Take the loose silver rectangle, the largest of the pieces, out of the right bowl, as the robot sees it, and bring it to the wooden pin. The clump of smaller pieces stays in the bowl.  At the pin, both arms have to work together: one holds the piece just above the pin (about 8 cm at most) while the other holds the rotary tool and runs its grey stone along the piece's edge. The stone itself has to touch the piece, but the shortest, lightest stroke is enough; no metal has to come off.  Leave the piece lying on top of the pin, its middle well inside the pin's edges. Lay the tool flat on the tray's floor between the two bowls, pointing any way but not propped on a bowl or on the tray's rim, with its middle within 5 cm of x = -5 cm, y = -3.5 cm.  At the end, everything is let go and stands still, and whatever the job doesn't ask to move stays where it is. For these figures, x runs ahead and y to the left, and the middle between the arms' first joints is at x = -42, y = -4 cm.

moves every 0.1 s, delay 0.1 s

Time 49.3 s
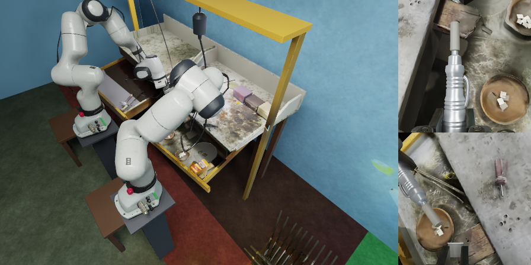C548 R479745511465591525593531519013e501615402 L456749531528594479441499419025e361605549

L511497499
L506498498
L502499499
hold
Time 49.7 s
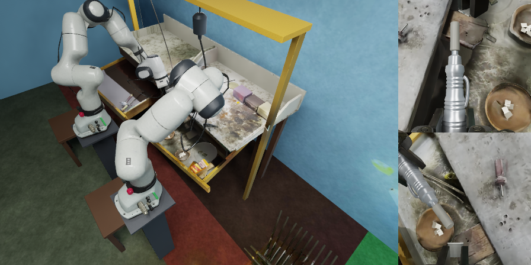C548 R479745511465591525593531519013e501615402 L460749531530593477441499419025e361607551

L497499501
L497499501
L497499502
L497499502
L497499501
L497500500
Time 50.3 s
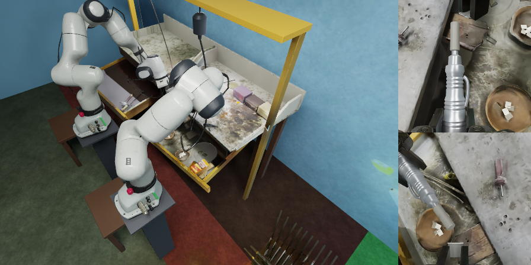C548 R479745511465591525593530519013e501615402 L460748531531592477441499419025e361607551

L497500499
L497500499
L497500499
L497500499
L497500499
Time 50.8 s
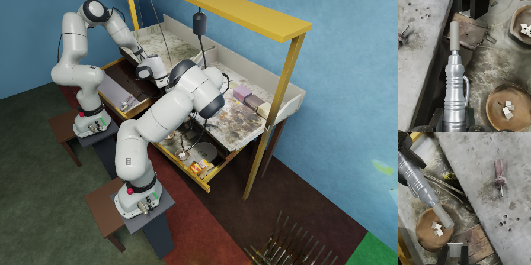C548 R479745511465591525593530519013e501615402 L460748531531592477441499419025e360607551

L497500499
L498500500
hold
hold
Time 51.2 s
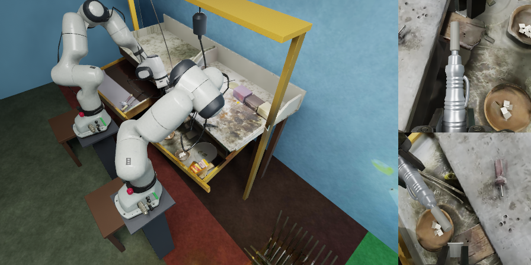C548 R479745511465591525593530519013e501615402 L459748531530592477441499420025e360607551

L499499502
L502499498
L504498495
L505498494
L506499493
L506501492
L506501493
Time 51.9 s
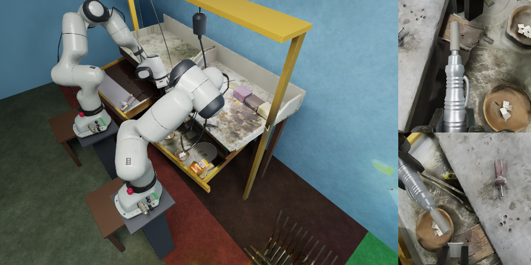C548 R479745511465591525593530519013e501615402 L459748530530592477440499420025e361607551

L506502494
L506503497
L506503499
L507503499
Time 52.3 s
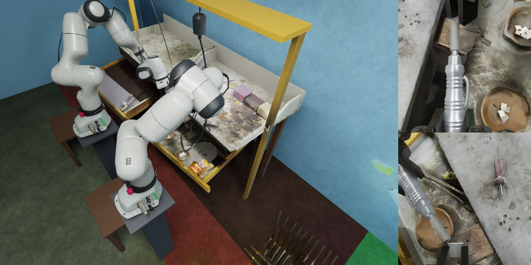C548 R479745511465591525593530519013e501615402 L460748528530593476439499421025e362607551

L508504500
L509504500
L510504500
L511503500
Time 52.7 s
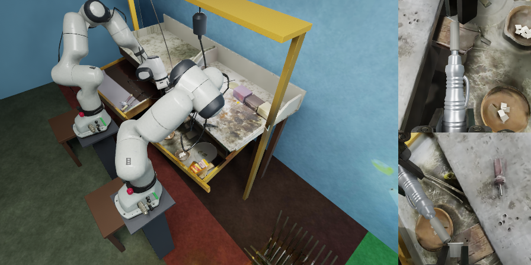C548 R479746511466591525593530519013e501615402 L460749528529593476439499421025e362607551

L511502501
L512501502501497499490
L512501502501497499490
L512501502
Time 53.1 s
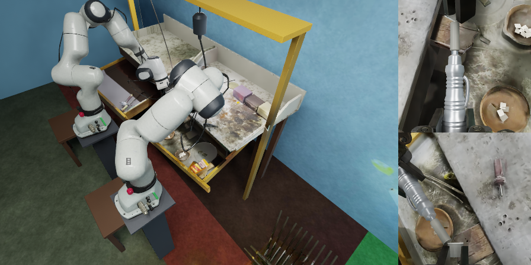C548 R479746511466591525593530519013e501615402 L460750528529593477439499420025e363607550

L511500501
L509499500
L505499498
L500501498
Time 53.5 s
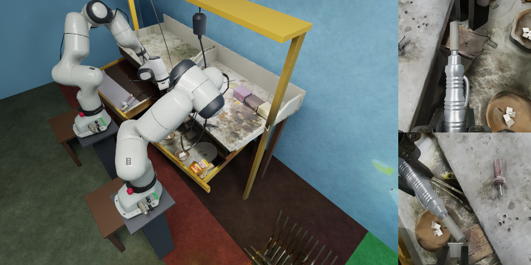C548 R479745511466591525593530519013e501615402 L463749528531593478441500419025e366607549

L495503501
L495503501
L495502500
L496502499
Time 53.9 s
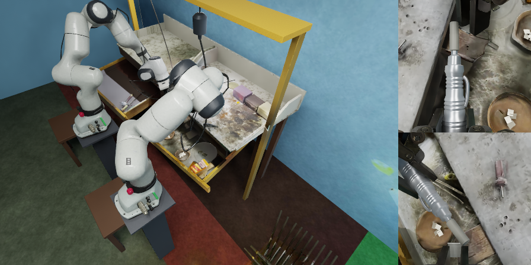C548 R479745511466591525593530519013e501615402 L463749528531593479441501419025e366607549

L496501499
L496501499
L496501499
L496501499
L496501499
L497501498
L498501498
L499500498
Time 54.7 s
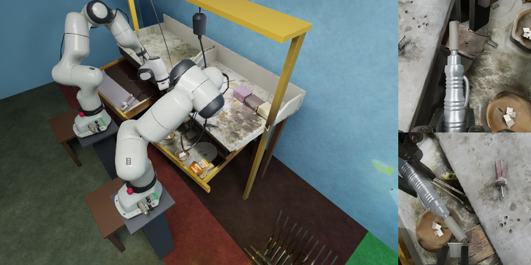C548 R479745511465591525593530519013e501615402 L462750529531593478442500419025e366607549

hold
L501500498
L501500498
L501500498
L500499498
L499499497
L498499498
L497498498
L496498499
L495498499
L495497502
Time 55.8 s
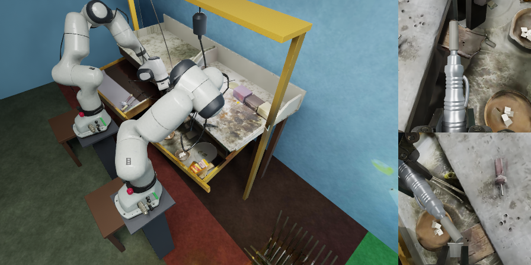C548 R479746511465591524593531519013e501615402 L462750528530593478441500419025e365607549

L495496505
L489494515
L483493526
R501500501499505498490 L474493532501494502490
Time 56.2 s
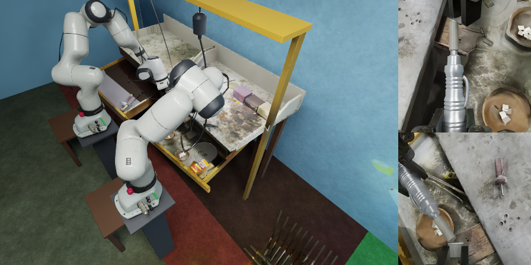C548 R479745511465591525593531519013e501615402 L460749529530593477440500420025e363607550

R501502501497510496490 L468494532501489503490
R500505500494516494490 L465496520501482504490
R499508498492520491490 L464496509503477506490
R498508496490522489490 L466495502504473507490
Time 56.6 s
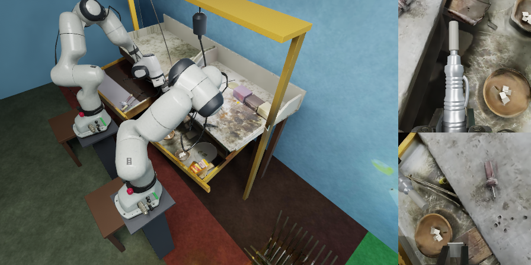C548 R480746512469591526595531507013e499614404 L451749535530593479447497415025e357605550

R499506496490523488490 L467494501506471508490
R501503495490522488490 L470491503507471508490
R502501495491521489490 L475489506508473507490
R503500495493517491490 L482487508507477505490
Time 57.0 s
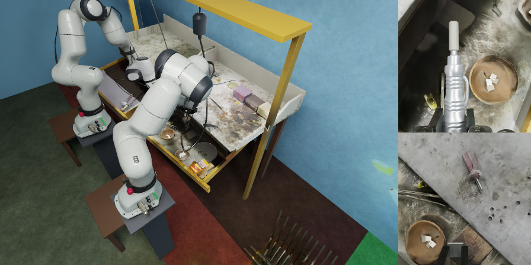C548 R478749513482596522596522482013e488608413 L440752532526596486469494405025e363597539

R503501495494515492490 L486487509507480504490
R502502494495512493490 L488489509505482503490
R502503494496511494490 L490491508504484502490
R501503494496509495490 L492491507504485501490
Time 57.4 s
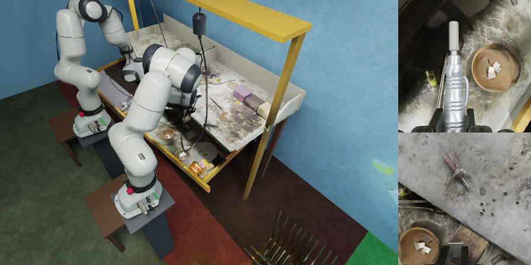C548 R479749513492598518593514466013e478604417 L434751531521598494485497401025e369591527

R501503495497508495490 L494491507503487500490
R501504495495512494490 L498491507503489500490
R501506496493517492490 L501490507503492499490
R501506496491520491490 L503490509503494498490
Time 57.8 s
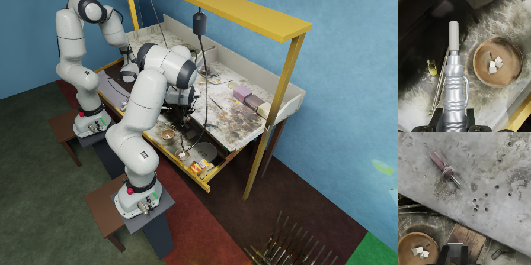C548 R479750512497599516588510454013e473603420 L431751531519598496493498400025e371590523

R501505498490520490490 L503491509502494498490
R503503499492513491490 L504491508502494498490
R506501500495506493490 L504491508502495498490
R509501499496501494490 L503492507502496499490
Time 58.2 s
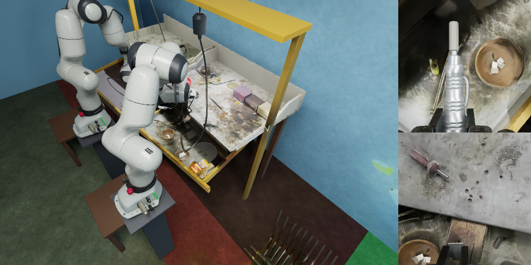C548 R477751512504600509578502437013e466603424 L431751532520598497495498400025e371589521

R511502496497499495490 L502494504
R510502496497499496490 L500496502
R508502497497498496490
R505501498498498497490
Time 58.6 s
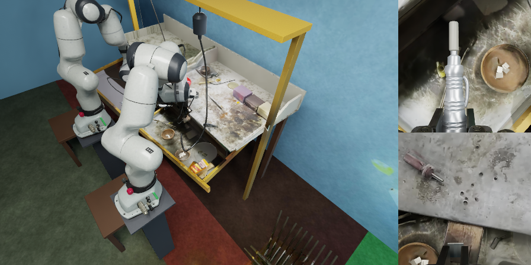C548 R478751512506600507577500436013e465603425 L432748533521598500498500400025e370588519

R502501500498499498490 L499503500
L500503500
L500503500
L500503500
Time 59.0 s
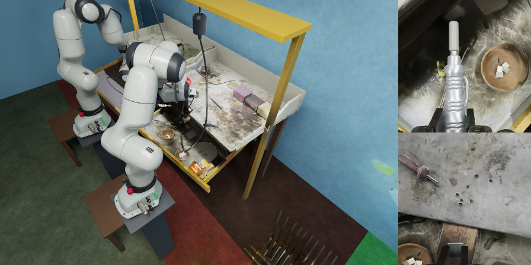C548 R479751511509599506577497437013e464603425 L432748533521598500498500400025e370588519

L500502500
L501502500
L502502500
L502502500
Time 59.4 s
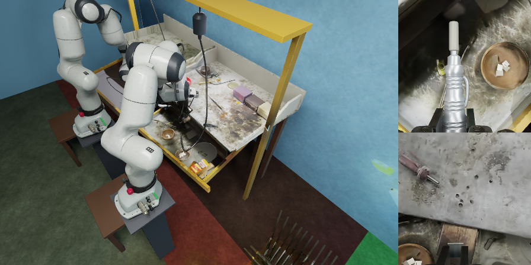C548 R479751511509599505577497436013e464603425 L431748533521598500498500400025e370588519

L502501500
L502501500
L502501500
L502501500
L502501500
L502501500
L502501500
L502501501
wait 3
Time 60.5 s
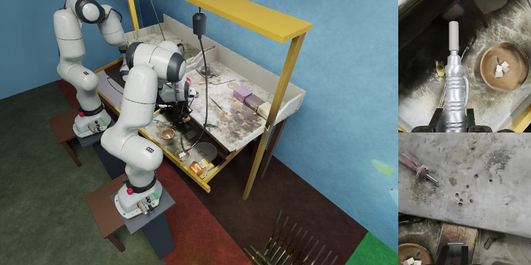C548 R479752511509599505577497436013e464603425 L432749533521598499498500400025e370588519

hold
hold
hold
hold
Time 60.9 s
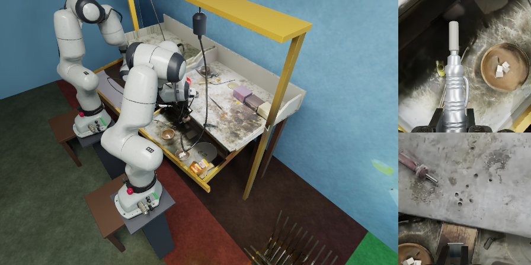C548 R479752511509599505577497436013e464603426 L432749533521598499498500400025e370588519

R500502501 L498502497500498501490
R500504501 L497505495500495501490
R500506501 L496507492500493502490
R501508501 L496508488500491503490
R501506501 L498508485499491502490
R502504502 L497507485499490502490
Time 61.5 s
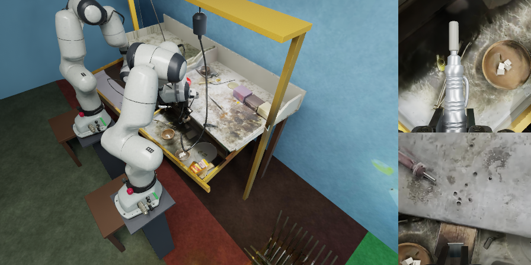C548 R479753511508600504577497436013e464604426 L431751532518598501504500400025e373589517

R502502502 L495508487499490502490
R502501503 L494508489500490502490
R501501502502499499514 L493508489500490502490
R501501502502499499510 L494507488500490502490
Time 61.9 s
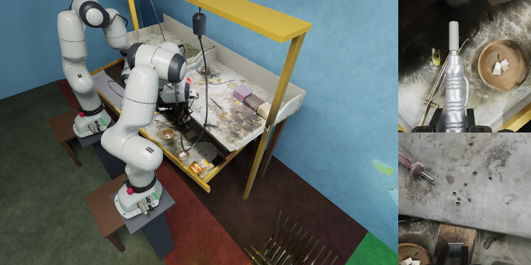C548 R479754511508600504577497436013e465604426 L431754529514599501513499401025e378590514

R501501501501499499510 L494507487500490501490
L494507488500490501490
R500486498 L493507489500490501490
R498471498 L493507489500491501490
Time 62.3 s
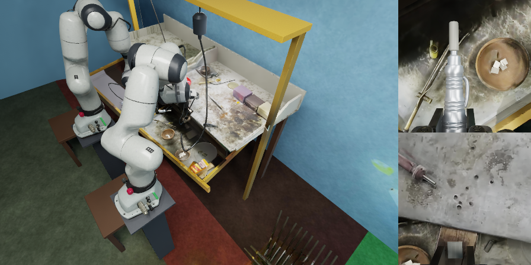C548 R480754511508599506578497437023e465604426 L430756526511599502522500402025e382591511

R499458491 L494504492500493501490
R499447483499500501500 L495502495500496500490
R499447474 L496499498500497499490
R500453459496499503500 L501504493501496498490
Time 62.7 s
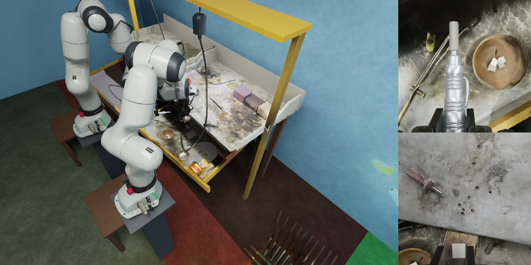C548 R481746513509599508577498436023e464601423 L429758524509600502527500404025e384592509

R500460448496497504500 L506509487501495498490
R500465441495496505500 L510515480501495497490
R498474450496497504500 L508514482501496498490
R498474450496497504500 L512518482501496498490
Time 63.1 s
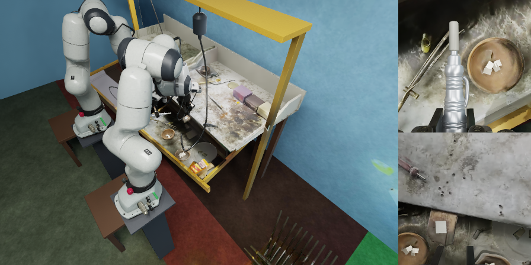C548 R483737505507600506578498437023e462593414 L431760521510599503531500405025e388593507

R497473449496497504500 L516520483502495497490
R498471445496496504500 L521522481502494496490
R498474454496497503500 L516518485502495497490
R499473452497497503500 L518519484502496498490
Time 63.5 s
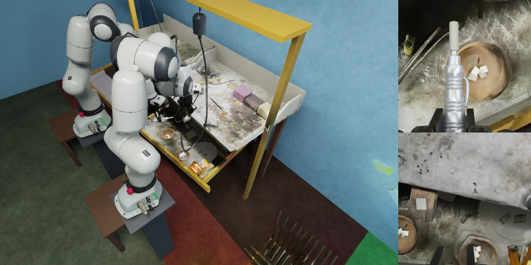C548 R485732494505600504578499438023e459588406 L435765514512599504534499406025e395598502

R499472450497497503500 L521520485502496498490
R500471445497497504500 L526520483502496497490
R498476454497497503500 L521516486502497497490
R500476453498497503500 L522517484502497497490
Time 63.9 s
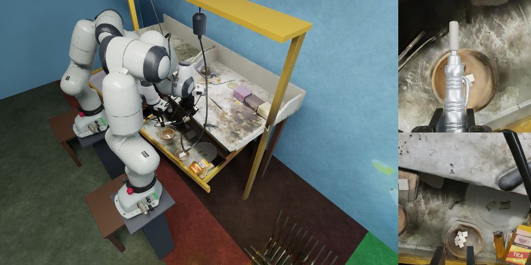C548 R488727484503600502579499439023e454584398 L440770509513599505537500407025e402604497

R501476452498497503500 L524518484502497497490
R503475447499498503500 L528519482502497497490
R502478456499498503500 L523514486501498497490
R503478455 L524515486501498498490
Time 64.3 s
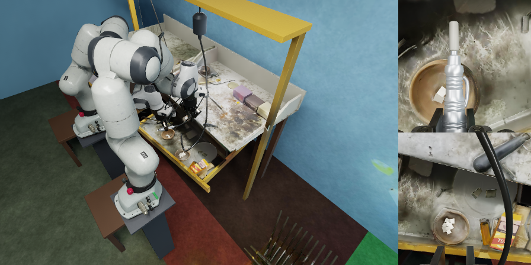C548 R491722474502600500580498440023e448582391 L446775503514599506539500408025e407609492

R504478453500498502500 L525516486501498498490
R506478449500498503500 L529518484502498498490
R502481458500498503500 L522515488502498498490
R502480458501499503500 L520517488
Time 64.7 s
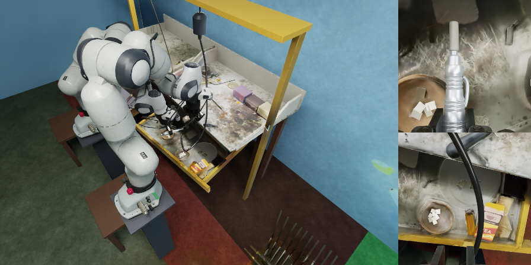C548 R496718463502600499580498440023e443580384 L454779499516599506540499408025e411614489

R502479457501498502500 L519519489
R504478452501498503500 L521522490
R500481461502498503500 L516517493
R501481460502498503500 L513519496
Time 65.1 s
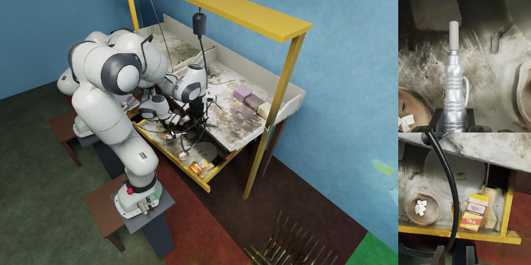C548 R501714453502600498580497440023e438579378 L459785494517598506540499409025e414619485

R500481461502498503500 L509520499
R500482461502498503500 L506520501502498499490
R498483466502498503500 L505517502
R494487476502498502500 L505518502
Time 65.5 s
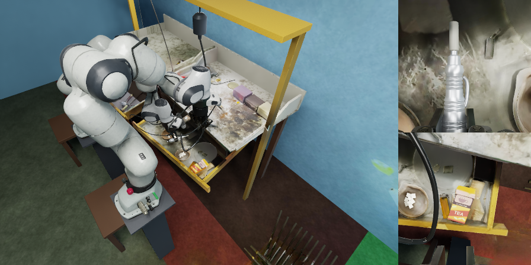C548 R505711443502600498580498440023e434579372 L462790493516598506541499409025e417625484

R490490485502498502500 L506517502
R487493490501497502500 L506516502
R487494492501497502500 L506515502
R488495492501497503500 L505510502
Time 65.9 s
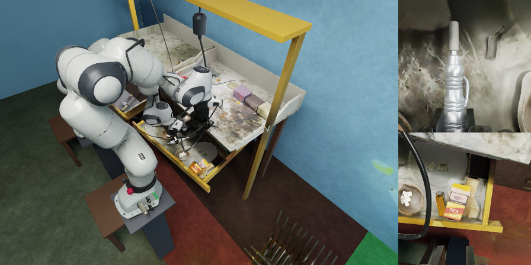C548 R506709440502600499579498439023e431580370 L462795493516599507541499409025e419629483

R488494493501497502500 L504508503
R490494494502498502500 L503507503
R492494497 L503505503
R495496498 L503506503
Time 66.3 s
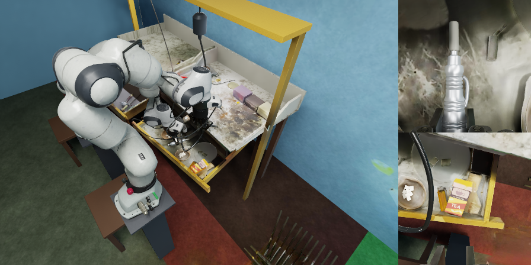C548 R504709439501600499581499441023e430580368 L463798493516598507541499409025e420633483

R498498499 L502507503
L502506503
R501502501 L502504503
R502502502 L502502503
